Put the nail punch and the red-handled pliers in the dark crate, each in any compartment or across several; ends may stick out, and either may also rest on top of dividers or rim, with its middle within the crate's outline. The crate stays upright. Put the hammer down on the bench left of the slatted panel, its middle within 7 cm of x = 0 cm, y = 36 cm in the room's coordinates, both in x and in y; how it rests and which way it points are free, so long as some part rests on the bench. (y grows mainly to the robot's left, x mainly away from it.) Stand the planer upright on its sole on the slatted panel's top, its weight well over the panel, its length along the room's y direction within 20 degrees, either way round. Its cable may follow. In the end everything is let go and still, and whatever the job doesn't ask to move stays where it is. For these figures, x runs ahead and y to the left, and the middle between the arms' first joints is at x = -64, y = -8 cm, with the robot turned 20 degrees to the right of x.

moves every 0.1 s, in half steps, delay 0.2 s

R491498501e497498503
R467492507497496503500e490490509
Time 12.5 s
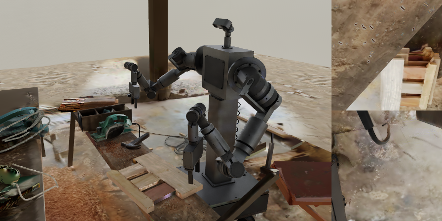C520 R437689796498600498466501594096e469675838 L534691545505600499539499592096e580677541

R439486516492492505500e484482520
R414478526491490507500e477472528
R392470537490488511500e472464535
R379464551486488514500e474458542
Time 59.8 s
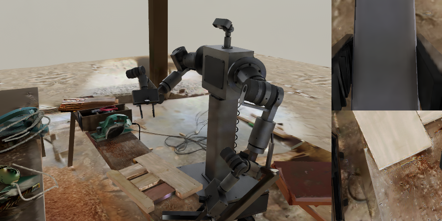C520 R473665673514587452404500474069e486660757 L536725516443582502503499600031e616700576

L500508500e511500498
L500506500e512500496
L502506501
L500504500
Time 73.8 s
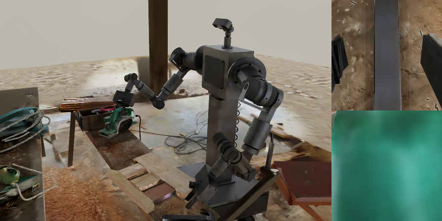C520 R415684728466578447416500554042e486684796 L524707517443582502504500600047e603697565

R514498473498492499490
R511498481
R511496481499494502490
R515496476499492502490
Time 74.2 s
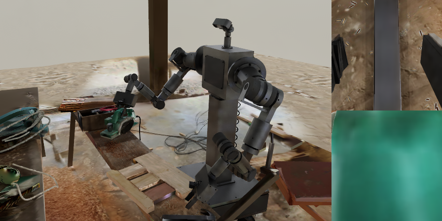C520 R418684723469578445413500549042e487684794 L524707517443582502504500600047e603697565

R515496476500492500490
R511498481500494500490
R510498480497494501490
R513498475497492501490
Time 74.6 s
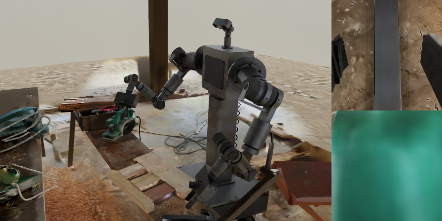C520 R421684719472578444411500545042e487684792 L524707517443582502504500600047e603697565

R516498474500492500490
R511496481
R511496481499494502490
R515498476499492502490
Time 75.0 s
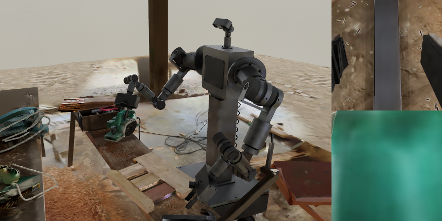C520 R424684715475578442408500540042e488683790 L524707517443582502504500600047e603697565

R516496474500492500490
R511496481498494499490
R511496481497494501490
R515498476499492502490
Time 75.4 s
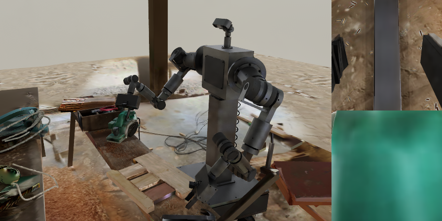C520 R427684710478578441406500535042e488683788 L524707517443582502504500600047e603697565

R516498474500492500490
R512498479
R511498481497494501490
R515498478497492501490
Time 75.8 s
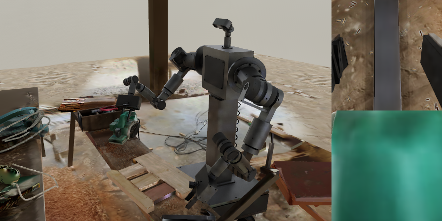C520 R430684706481578440405500530042e489682786 L524707517443582502504500600047e603697565

R516498474500492500490
R512496479500494500490
R511496481499494502490
R515498476499492502490
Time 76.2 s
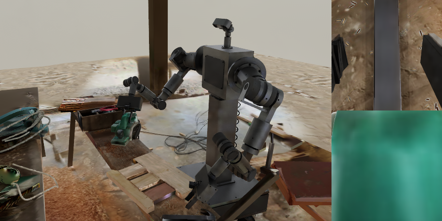C520 R433684701484578439403500525042e489682784 L524707517443582502504500600047e603697565

R516496474498492499490
R512496479498494499490
R512496479499494502490
R515498476499492502490
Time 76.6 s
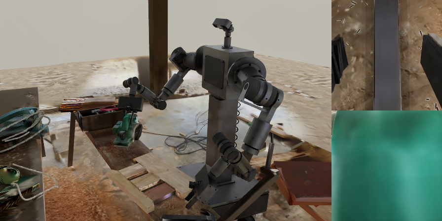C520 R436684696488578438402500520042e490681782 L524707517443582502504500600047e603697565

R515498476500492500490
R513496481
R514496480497494501490
R515498476497492501490
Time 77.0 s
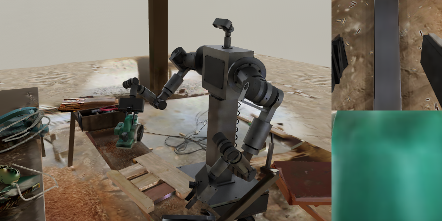C520 R440685692491578438401500514042e490680779 L524707517443582502504500600047e603697565

R516498474500492500490
R512496479500494500490
R512496479498494499490
R515498476498492499490
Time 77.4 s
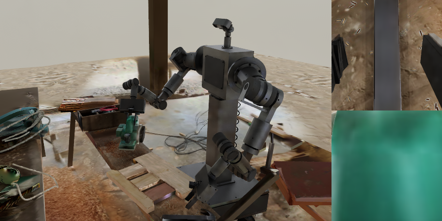C520 R443685687494578437400500509042e490679777 L524707517443582502504500600047e603697565

R517496477499492502490
R513496481
R512498479498494499490
R515498476498492499490
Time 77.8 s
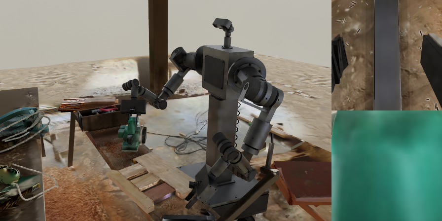C520 R446685683498578437400500504042e491678775 L524707517443582502504500600047e603697565

R516496474499492502490
R515498478499494502490
R514498480498494499490
R515498476498492499490
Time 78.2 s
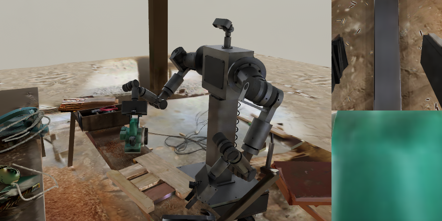C520 R449685678501578437400500499042e491676772 L524707517443582502504500600047e603697565

R516496474499492502490
R514496480499494502490
R514496480500494500490
R515498476500492500490
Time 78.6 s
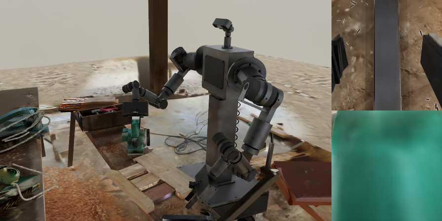C520 R453685673504578437400500493042e492675770 L524707517443582502504500600047e603697565

R516496474497492501490
R514498480497494501490
R514498480500494500490
R515498476500492500490
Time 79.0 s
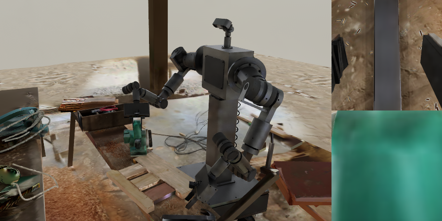C520 R456686669508578437401500488042e492673767 L524707517443582502504500600047e603697565

R518496475497492501490
R514496480497494501490
R514498480500494500490
R515498476500492500490
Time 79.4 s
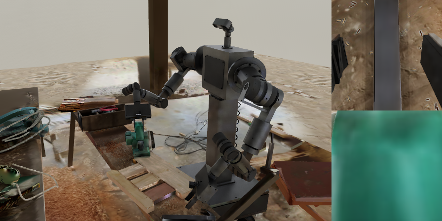C520 R459686664511578438401500483042e493671764 L524707517443582502504500600047e603697565

R516496474497490501490
R514496480497494501490
R514498480499494502490
R517500477500492500490
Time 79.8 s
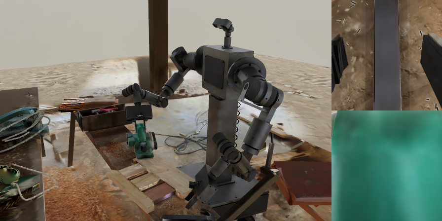C520 R463686660514578439403500478042e493669762 L524707517443582502504500600047e603697565

R518498475498492499490
R514496480497494501490
R514498480499492502490
R515498476499492502490
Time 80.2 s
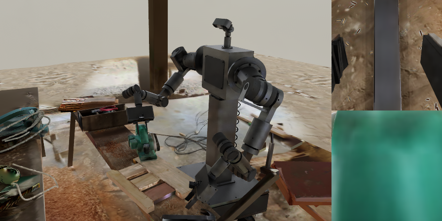C520 R466687655518578440404501473042e493667759 L524707517443582502504500600047e603697565

R518496475497492501490
R521488465496490500490e503482480
R519492473497492501490
R515500476499492502490
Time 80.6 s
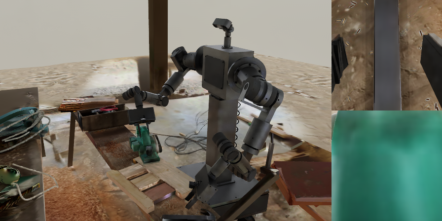C520 R469688651521578441405501468042e494665757 L524707517443582502504500600047e603697565

R518498475498492499490
R514498480498494499490
R514500480499492502490
R515500476499492502490
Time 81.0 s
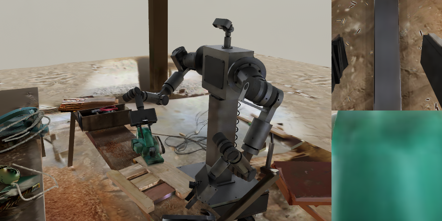C520 R473688646524578442407501463042e494662753 L524707517443582502504500600047e603697565

R517498477497492501490
R516498480497492501490
R513500481
R511500481500494500490
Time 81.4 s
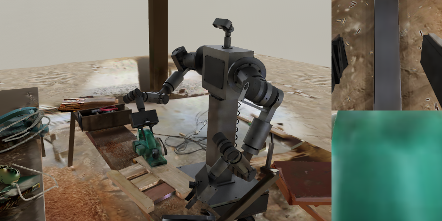C520 R476689642527578443409500458042e494659751 L524707517443582502504500600047e603697565

R511500483500494500490
R510498485497496501490
R510500485497496501490
R509500486498496499490
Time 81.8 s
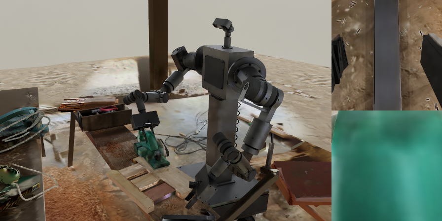C520 R479690639529578444411501455042e494656748 L524707517443582502504500600047e603697565

R508500490
R506500489499496502490
R506500489
R504500489
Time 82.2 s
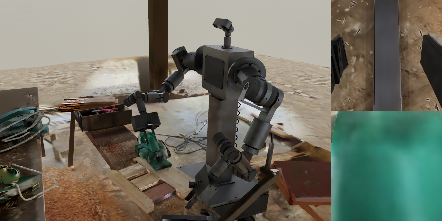C520 R481691637531578445412501453042e495654747 L524707517443582502504500600047e603697565

R505502491498496499490
R505502491
R503500491
R505500491
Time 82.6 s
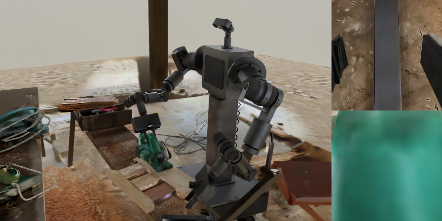C520 R482692635532578446413501451042e494653746 L524707517443582502504500600047e603697565

R505500493
R503500492499498502490
R503500492
R503500492497498501490
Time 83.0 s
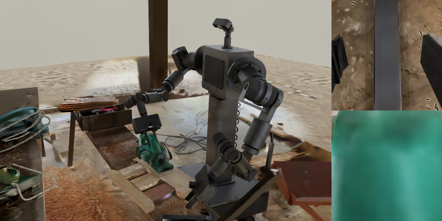C520 R483693634532578445413501451042e495652745 L524707517443582502504500600047e603697565

R505502493
R505500493498498499490
R505500491
R503498492499498502490
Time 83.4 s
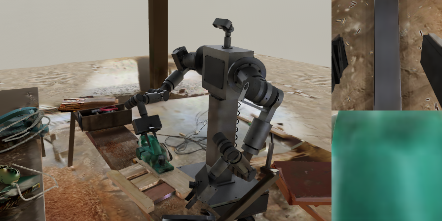C520 R483694633532578446414500449042e495651745 L524707517443582502504500600047e603697565

R503498492
R502498494
R501496496
R501496496
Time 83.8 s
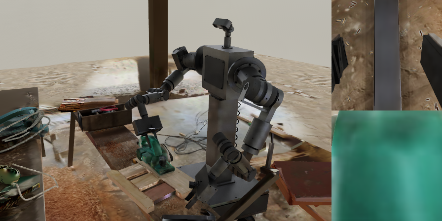C520 R484695632532578446414500449042e495650744 L524707517443582502504500600047e603697565

hold
hold
R500500500
hold
hold
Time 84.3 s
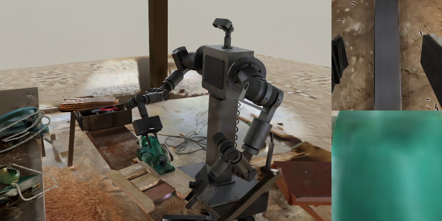C520 R484695632532578446414500449042e495650744 L524707517443582502504500600047e603697565

hold
hold
hold
hold
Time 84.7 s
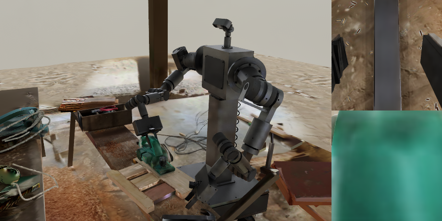C520 R484695632532578446414500449042e495650744 L524707517443582502504500600047e603697565

hold
hold
hold
hold
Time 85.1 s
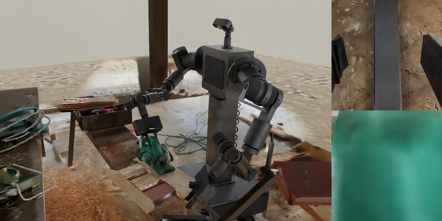C520 R484695632532578446414500449042e495650744 L524707517443582502504500600047e603697565

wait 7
R501500498
R501502498
R500504500
R500504500
R500504500
R501504498
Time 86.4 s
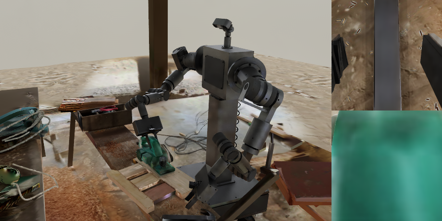C520 R484696632532578446414500448042e495650744 L524707517443582502504500600047e603697565

R501504498
R500502500
R500502500
R500504500
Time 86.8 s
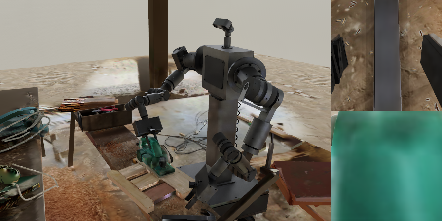C520 R484697632532578446414500448042e495651744 L524707517443582502504500600047e603697565

R501504498
R501504498
R500500500
R500500500
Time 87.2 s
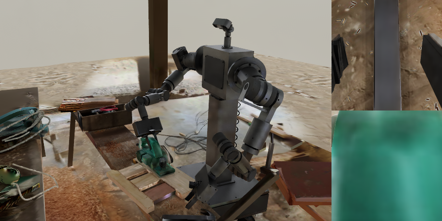C520 R484698631532578446414500448042e495651744 L524707517443582502504500600047e603697565

hold
hold
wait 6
R500500500500500500527
R500500500500500500527
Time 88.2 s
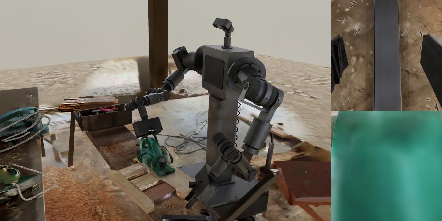C520 R484698631532578446414500448042e495651744 L524707517443582502504500600047e603697565

R500500500500500500517
hold
hold
hold
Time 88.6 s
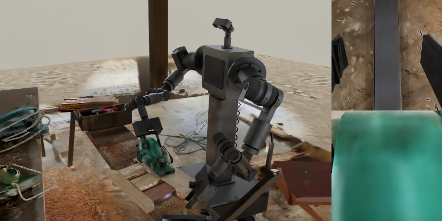C520 R484697631532577445414499448068e495651744 L524707517443582502504500600047e603697565

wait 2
R499480504
R495458507
R487430519
R481408529
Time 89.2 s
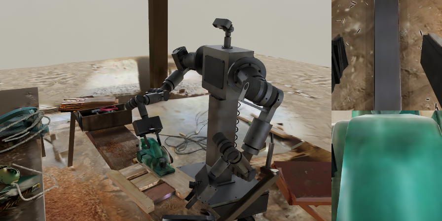C520 R484694632532577446414499448068e495650744 L524707517443582502504500600047e603697565

R477406534
R473408537
R484450520
R495490502
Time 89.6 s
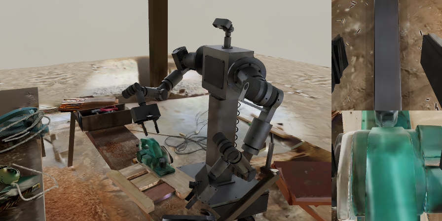C520 R481675639533577446415500448068e492648745 L524707517443582502504500600047e603697565

hold
hold
hold
hold
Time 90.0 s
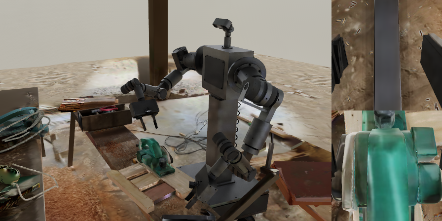C520 R479671640532577445414499448068e490647745 L524707517443582502504500600047e603697565

hold
hold
hold
hold
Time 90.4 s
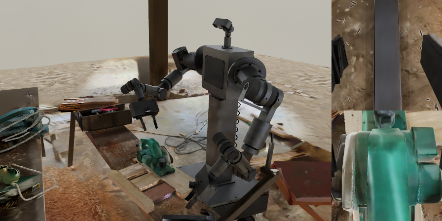C520 R479671640532577445414499448068e490647745 L524707517443582502504500600047e603697565

hold
hold
hold
hold
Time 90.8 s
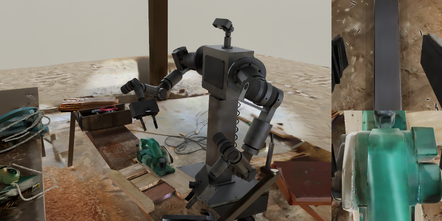C520 R479671640532577445414499448068e490647745 L524707517443582502504500600047e603697565

done
